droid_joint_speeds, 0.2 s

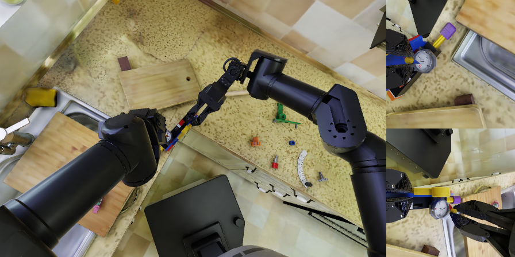R joints -87 -22 129 -45 -63 -33 70, 482 -64 86, -32 64 -70, 88 48 4, 6. L joints -113 20 -131 -92 -122 -27 40, 469 42 104, -3 -21 -98, 96 -28 3, 11. Camera 363 79 799, 13 -20 -97, -36 -92 14

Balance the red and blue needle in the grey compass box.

[0.00, 0.01, -0.01, 0.03, -0.01, 0.00, 0.02, 1.00, 0.03, 0.00, 0.00, 0.01, -0.01, 0.01, -0.01, 1.00]
